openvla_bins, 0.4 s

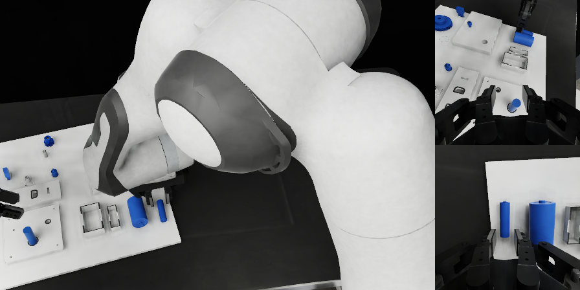R -122 108 1018, 0 67 75, -97 18 -16, 26. L -384 110 905, 68 31 67, 47 51 -72, 38. Camera 858, 0 -67 -74

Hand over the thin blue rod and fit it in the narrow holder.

128 128 128 128 128 128 78 147 111 136 97 113 100 113
